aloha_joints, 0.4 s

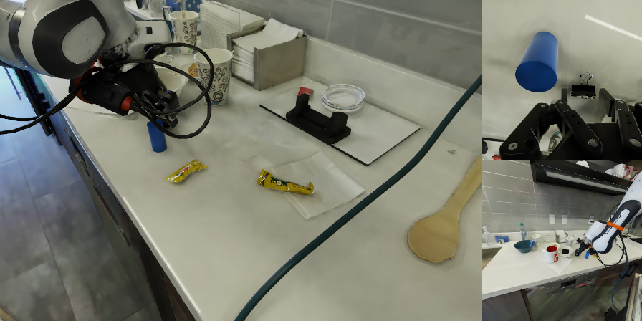R joints 20 13 -14 -153 5 187 6, 501 33 19, 35 -2 -94, 5 100 0, 47. Camera 69 -422 387, 67 40 -63, 51 -86 -1
[0.356, 0.235, -0.253, -2.668, 0.082, 3.268, 0.103, 0.55]

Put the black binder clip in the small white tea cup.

[0.352, 0.233, -0.247, -2.677, 0.086, 3.278, 0.101, 0.55]
